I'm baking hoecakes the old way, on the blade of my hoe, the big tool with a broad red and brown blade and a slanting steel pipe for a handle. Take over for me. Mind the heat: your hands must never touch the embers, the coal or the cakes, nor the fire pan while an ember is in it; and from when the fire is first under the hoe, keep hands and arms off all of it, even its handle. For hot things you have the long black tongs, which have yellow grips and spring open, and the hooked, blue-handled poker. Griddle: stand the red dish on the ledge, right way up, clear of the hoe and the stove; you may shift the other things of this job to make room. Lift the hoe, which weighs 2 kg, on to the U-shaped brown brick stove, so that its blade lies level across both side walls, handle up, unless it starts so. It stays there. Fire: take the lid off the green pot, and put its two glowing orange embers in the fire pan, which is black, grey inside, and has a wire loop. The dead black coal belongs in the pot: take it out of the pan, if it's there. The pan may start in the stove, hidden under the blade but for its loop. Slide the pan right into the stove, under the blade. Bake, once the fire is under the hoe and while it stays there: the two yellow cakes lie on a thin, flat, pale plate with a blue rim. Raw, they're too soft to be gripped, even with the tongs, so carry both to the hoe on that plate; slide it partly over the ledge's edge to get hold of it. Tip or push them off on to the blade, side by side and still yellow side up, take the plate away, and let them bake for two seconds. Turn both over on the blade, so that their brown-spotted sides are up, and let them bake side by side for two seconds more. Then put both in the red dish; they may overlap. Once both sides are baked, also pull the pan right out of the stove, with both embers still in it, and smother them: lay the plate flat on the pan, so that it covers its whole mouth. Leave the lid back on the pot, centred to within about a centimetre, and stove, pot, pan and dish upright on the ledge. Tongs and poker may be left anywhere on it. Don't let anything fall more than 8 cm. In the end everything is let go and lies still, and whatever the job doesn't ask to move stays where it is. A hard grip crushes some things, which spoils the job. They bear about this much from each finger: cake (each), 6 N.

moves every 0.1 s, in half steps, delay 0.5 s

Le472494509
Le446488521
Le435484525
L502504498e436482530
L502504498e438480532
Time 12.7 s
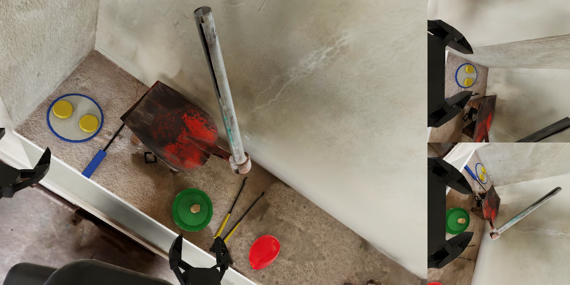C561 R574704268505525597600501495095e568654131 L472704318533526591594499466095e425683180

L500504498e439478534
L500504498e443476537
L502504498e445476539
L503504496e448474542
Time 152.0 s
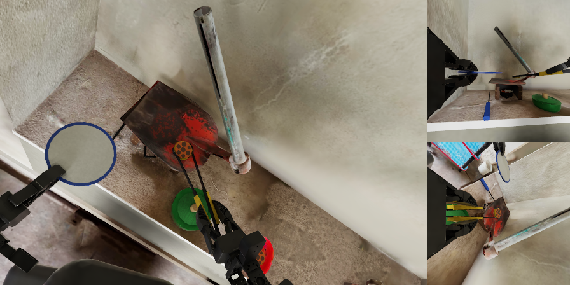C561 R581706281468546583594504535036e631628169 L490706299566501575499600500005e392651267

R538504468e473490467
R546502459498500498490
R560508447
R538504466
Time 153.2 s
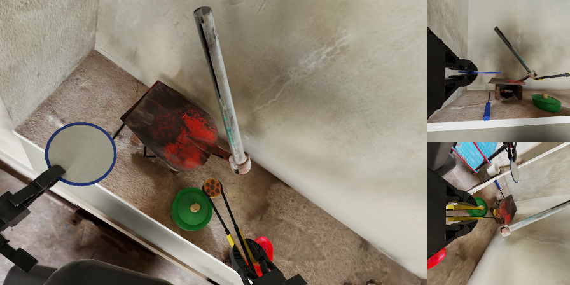C561 R605706257467551579593503537036e615618148 L490706299566501575499600500005e392651267

R541508473496500497490
R551510466
R566514461496500497490e497516495
R541510475e497514495
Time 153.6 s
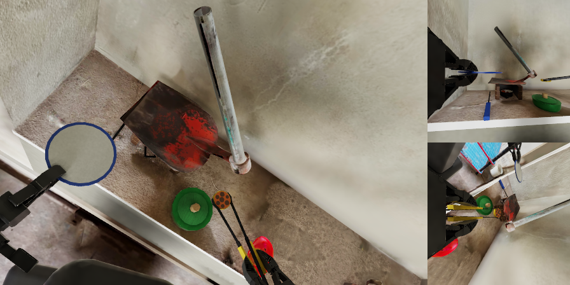C561 R614708250466553578592502538036e614617146 L490706299566501575499600500005e392651267

R545510477
R554514469498500498490
R566518461496500497490
R541510477
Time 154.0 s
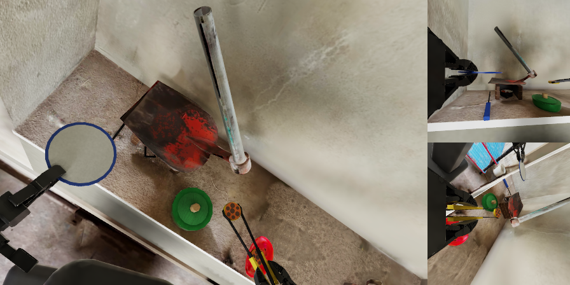C561 R624709243466555577592502539036e613617146 L490706299566501575499600500005e392651267

R543512477498500498490
R551514472498498498490
R565518465496500497490
R541512477
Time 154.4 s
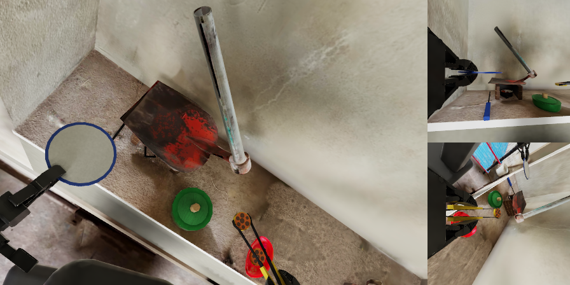C561 R634712237467556576592502540036e614620146 L490706299566501575499600500005e392651267

R543512477496500499490
R552514470
R567516465496500497490
R541512477
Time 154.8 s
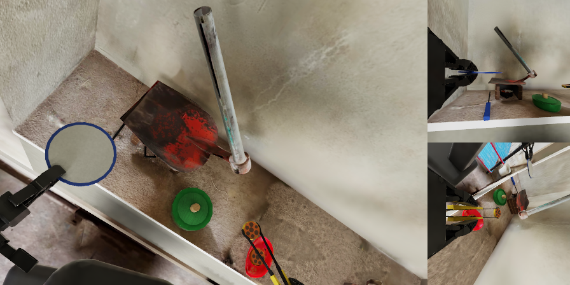C561 R643714231466558574591501541036e616624147 L490706299566501575499600500005e392651267

R540520481
R545530475498498498490
R543528477
R524532488
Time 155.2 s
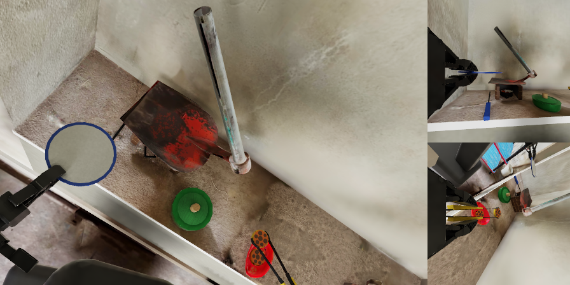C561 R653716226466559573591502541036e618628150 L490706299566501575499600500005e392651267

R511538496
R504528499
R502512500500500500514
R500502500500500500505
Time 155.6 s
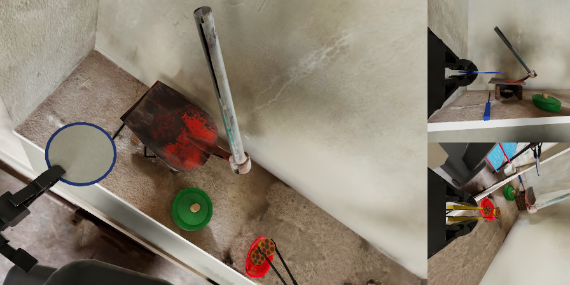C561 R661721221466561572591501542036e621635154 L490706299566501575499600500005e392651267

hold
hold
hold
hold
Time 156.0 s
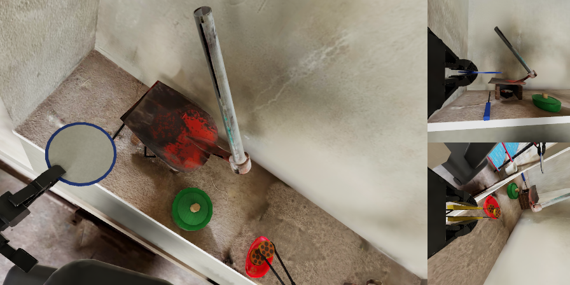C561 R664726220467561572591501542037e622641157 L490706299566501575499600500005e392651267

R500486500
R500472500
R502464498
R501466496
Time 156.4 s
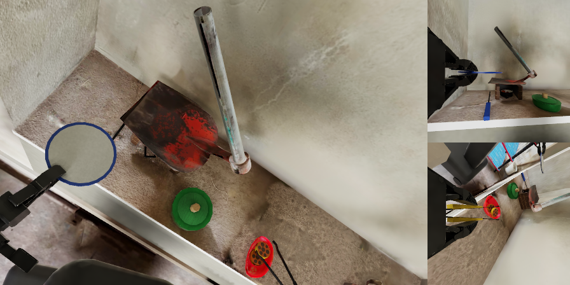C561 R664727220467561572591501542043e622641157 L490706299566501575499600500005e392651267

R500480498
R500494498
hold
hold
R473498505500504500500
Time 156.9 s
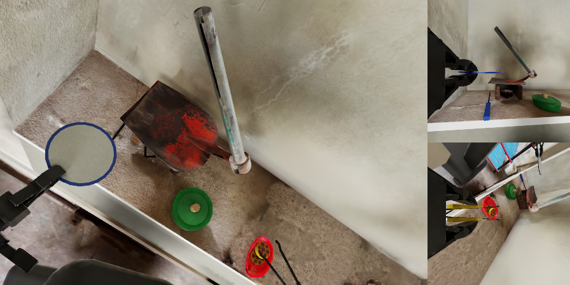C561 R664721220466561572591501542043e622637156 L490706299566501575499600500005e392651267

R445496513502506500500
R448496509
R449496512502502502500
R438494516502504500500
R426494516502504502500
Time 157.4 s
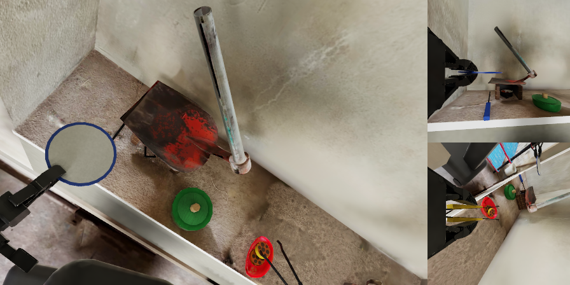C561 R663719220467561572591500541043e621634154 L490706299566501575499600500005e392651267

R454494510
R454496510502502500495
R443496514502506498505
R426494516502504502500
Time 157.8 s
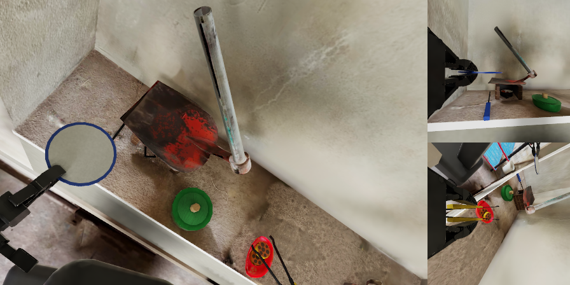C561 R653719223469560574592500538043e618628149 L490706299566501575499600500005e392651267

R454494510
R455496513502502502500
R443496514502506500500
R426494518502506500500e469488478
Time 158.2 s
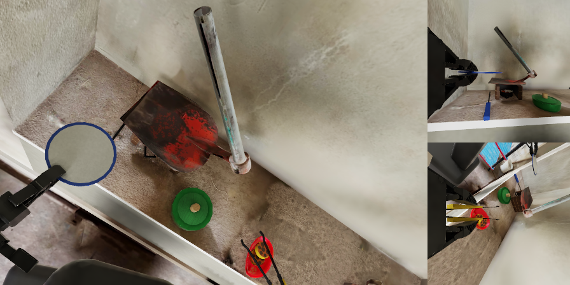C561 R642718226472559576593499536042e614623146 L490706299566501575499600500005e392651267

R454498508e478496484
R455496513504502503500
R442498518504504501500
R425498522504504503500
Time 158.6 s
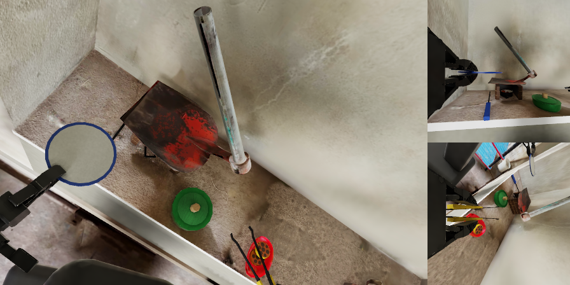C561 R631717229473558577594499533041e610620143 L490706299566501575499600500005e392651267

R453498512
R455500515502504502505
R446504521502506500500
R427502526502506502500
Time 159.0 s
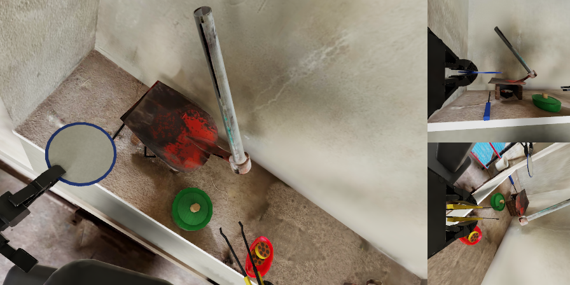C561 R620716232476557579595499530041e606618140 L490706299566501575499600500005e392651267

R455500517
R456502519504502503500
R447508527504506501500
R429508534504506503500
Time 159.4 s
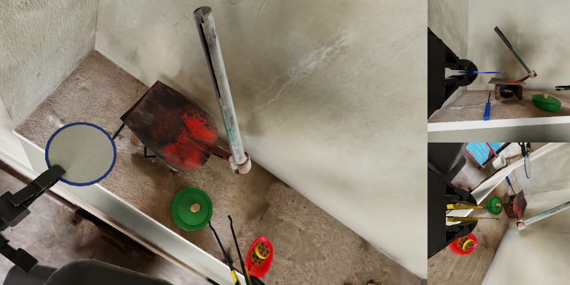C561 R609716236478555580596499527040e604617138 L490706299566501575499600500005e392651267

R454504522
R457506523502502502500
R450512532502504500500
R432510539506504503500
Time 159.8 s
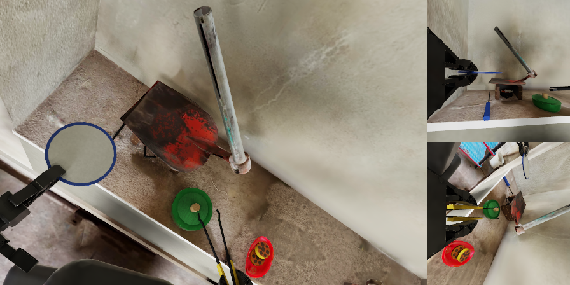C561 R599717240481554582597499523039e603619138 L490706299566501575499600500005e392651267

R457506525e498538500
R459510525504504503500e498542502
R453516537504506501500
R438518544504504503500
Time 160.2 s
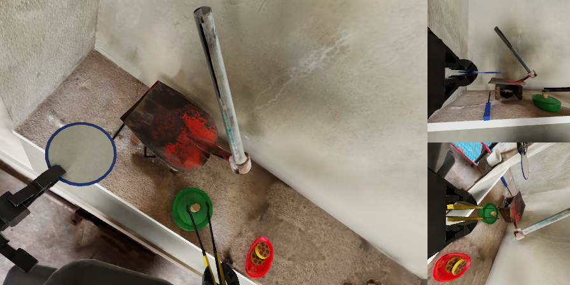C561 R590719245484553583598499520039e604624138 L490706299566501575499600500005e392651267

R461508528
R460508530504502503500
R453518539504506501500
R441520547504506501500
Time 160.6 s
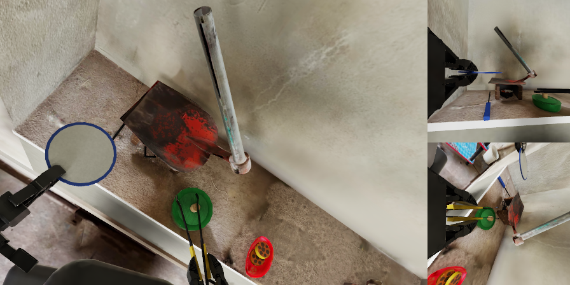C561 R580722251487551585599499516039e605633139 L490706299566501575499600500005e392651267

R463512528
R463512528504504503500
R455520537504506501500
R444522545504506503500
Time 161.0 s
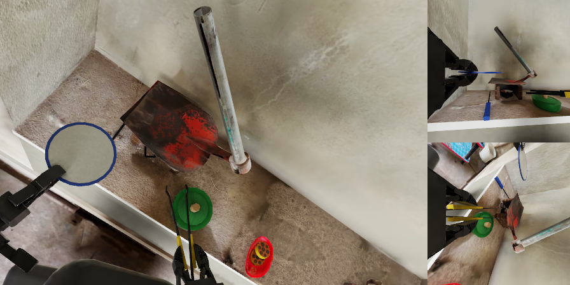C561 R572725257489550586599499513039e605644141 L490706299566501575499600500005e392651267

R467512529
R473510536502502500500
R475516549502504500500
R473512552
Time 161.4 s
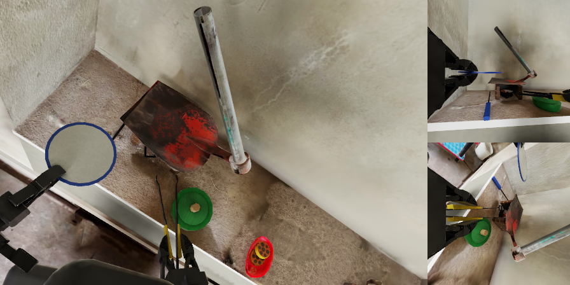C561 R563729264492548587600499509039e601657144 L490706299566501575499600500005e392651267

R479510541
R488506534
R495504532
R498504526
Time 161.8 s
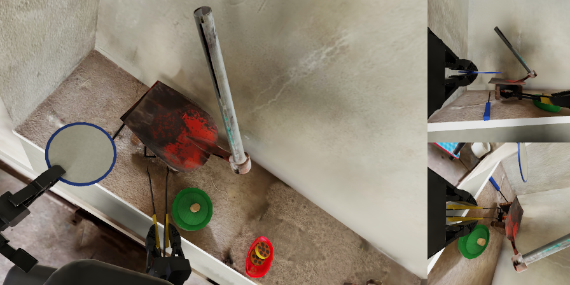C561 R556732272495547588600500506039e594669147 L490706299566501575499600500005e392651267

R497504520
R497504518
R497502516
R497502516
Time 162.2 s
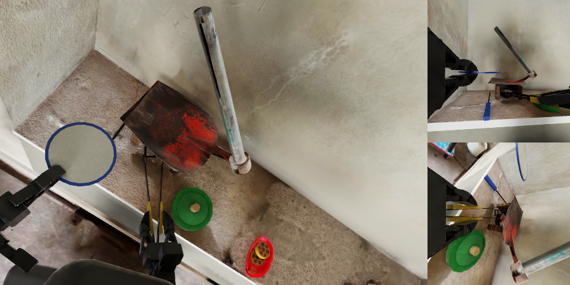C561 R552734280495546589600500505039e590677152 L490706299566501575499600500005e392651267

R497504516e486512508
R498502512
R501500506
hold
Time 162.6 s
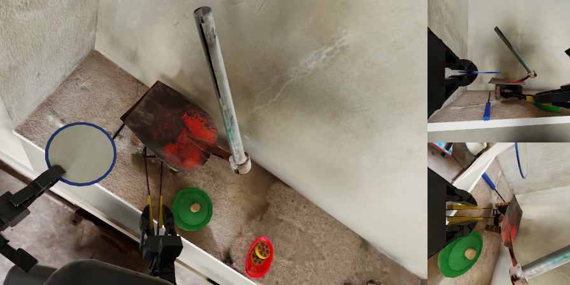C561 R552734284495546589600500505039e588681155 L490706299566501575499600500005e392651267

hold
hold
hold
hold
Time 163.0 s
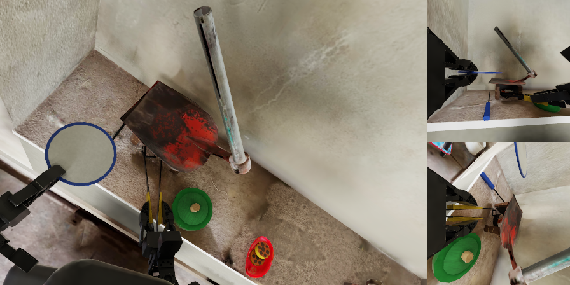C561 R552735286495546589600501505039e587682156 L490706299566501575499600500005e392651267

R498512500508500499500
R496522499512500500500
R495532495508500501500
R498522498
R498518500
R498514500
R498514500
R500514500
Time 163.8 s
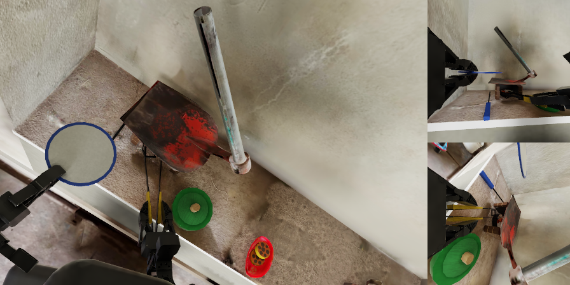C561 R552737287495541591600500505039e586683156 L490706299566501575499600500005e392651267

R498510500
R498504500502500500490
hold
R500500500500500500463
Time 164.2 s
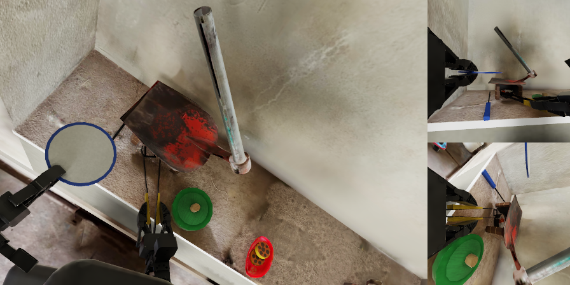C561 R551741286495540592600500505039e585684157 L490706299566501575499600500005e392651267

R500498502500500500466
R500498500500500500469
R500500500500500500469
R500500500500500500469
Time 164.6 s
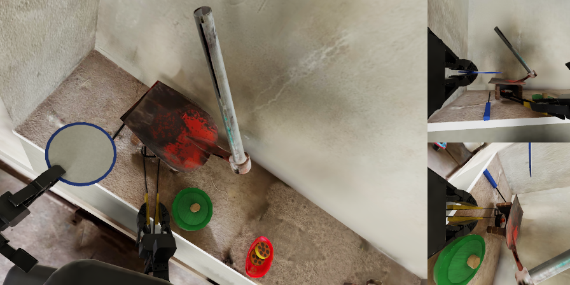C561 R551743286495539592600500505036e584684157 L490706299566501575499600500005e392651267

hold
hold
hold
hold
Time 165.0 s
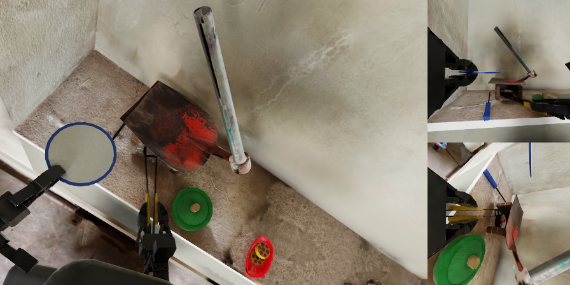C561 R551743286495539592600500505032e584684157 L490706299566501575499600500005e392651267

R498500486500496500490
R499500471500494500490
R498500455500490500490
R497500447500488500490
R498500443500486500490
R497498445500486500490
R501500445500486500490
R505500446500484500490
R517502448498480498490
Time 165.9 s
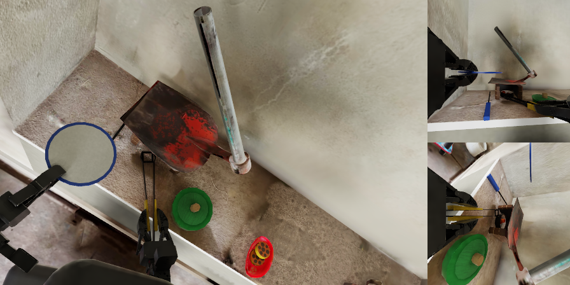C561 R551743280490539591599500510032e588680154 L490706299566501575499600500005e392651267

R527500452500476498490
R541502460500472500478
R550506468498470500479
R559504478498468498479
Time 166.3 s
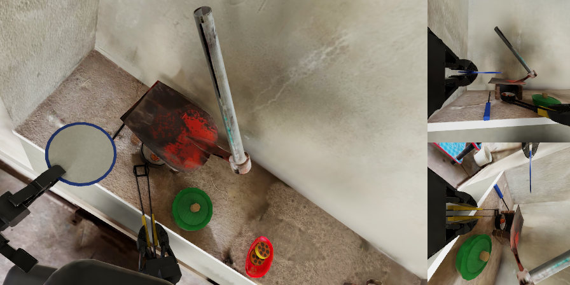C561 R551742269481539590598500521032e595673151 L490706299566501575499600500005e392651267

R558504482498466498479
R559502488501466496490
R558502492501466496490e535486534
R553502499500470498490e525494531
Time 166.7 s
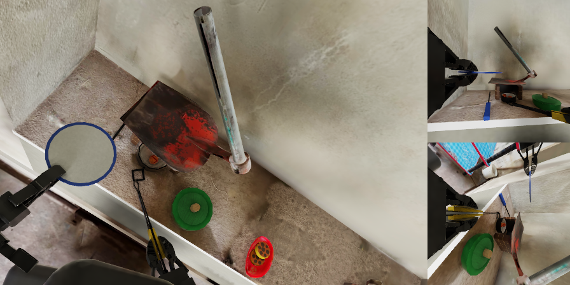C561 R556742261464538585592501539022e606664152 L490706299566501575499600500005e392651267

R548502504500476498490
R534500504500482498490
R524500504500488498490
R510502502500494500514
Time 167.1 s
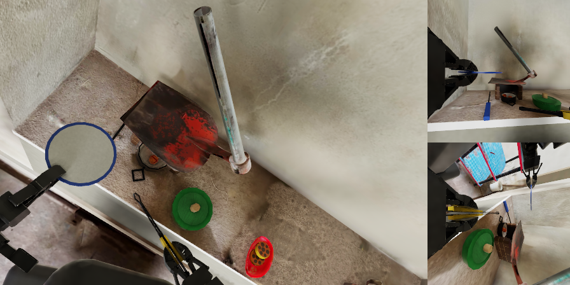C561 R567742257444539573579501561022e617658159 L490706299566501575499600500005e392651267

R504500501500498500514
R500500498500500500512
hold
hold
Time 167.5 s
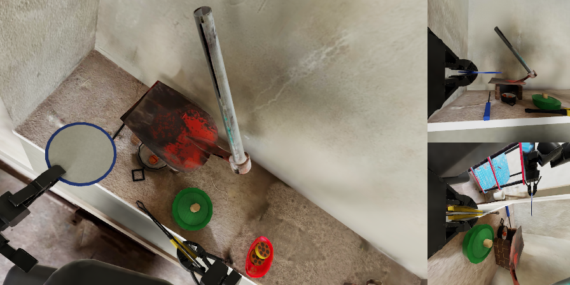C561 R574742257433540563568500573022e621657165 L490706299566501575499600500005e392651267

hold
hold
hold
R500484500
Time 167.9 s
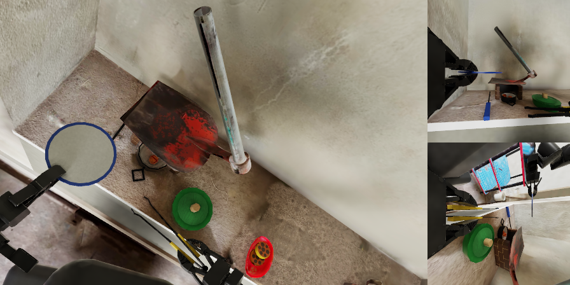C561 R575743257432540561567500574036e622657166 L490706299566501575499600500005e392651267

R500470500
R498462500
R496464499
R496478499
R498492500
hold
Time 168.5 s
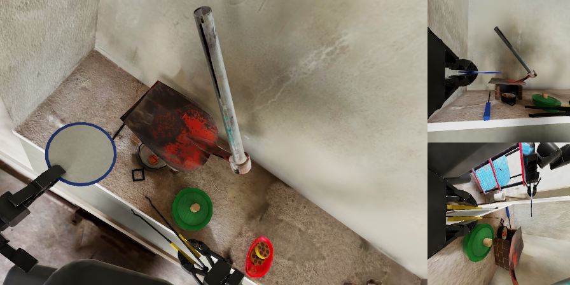C561 R576741257432540562567500574037e623655166 L490706299566501575499600500005e392651267

hold
hold
R485498504500510502500
R471498505500522500500
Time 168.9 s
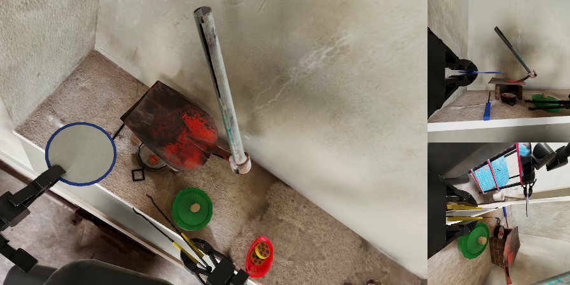C561 R575735257432540562567500574037e626649167 L490706299566501575499600500005e392651267

R452498506498530500500
R445496511498534502500
R441492514499536504500
R438494516498536502500
R459494511500520502500
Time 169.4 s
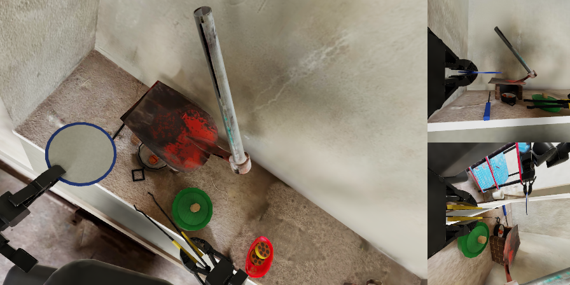C561 R574735258436540565571499570037e625649166 L490706299566501575499600500005e392651267

R463490514502516502500
R468498519500520500500
R458494517499518504500
R473494516500514502500
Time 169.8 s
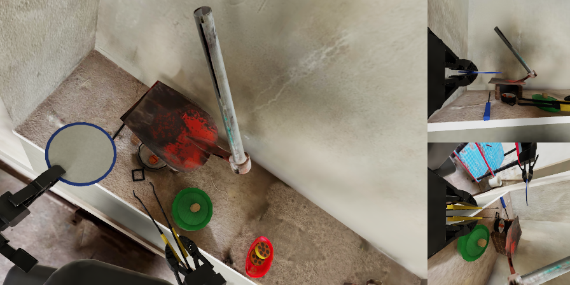C561 R565735261455542579587499550037e619652158 L490706299566501575499600500005e392651267

R478494512500512500500
R482496511500510500500
R480496509500508502500
R484498509500508500500
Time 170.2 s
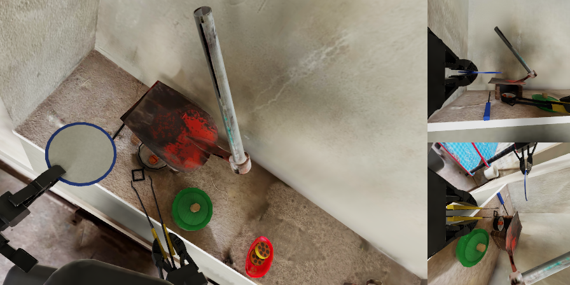C561 R558735263467542584593500537037e612658153 L490706299566501575499600500005e392651267

R484498509500508500500
R484498509500508500500
R486496508502506500500
R491496505
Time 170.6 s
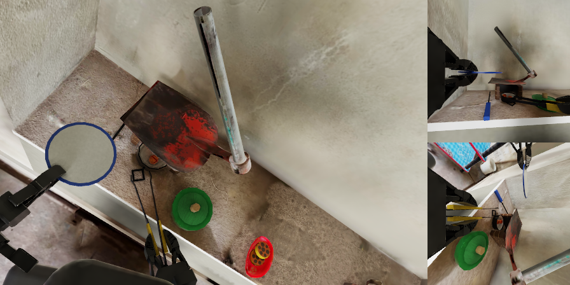C561 R554734265474542587596500529037e607662151 L490706299566501575499600500005e392651267

hold
hold
hold
hold
